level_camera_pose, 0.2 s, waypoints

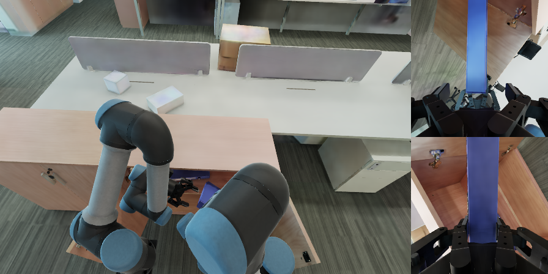R 101 953 281, 24 66 71, -50 71 -49, 35. L -36 903 353, 86 47 -20, 51 -70 50, 85. Camera 1757, 2 78 63, 100 -3 0
R525738320524566571450571451035 L491726338586547480551430550085

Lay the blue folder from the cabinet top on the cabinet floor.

R525738320524566571450571451020 L495728338586548480551429550070
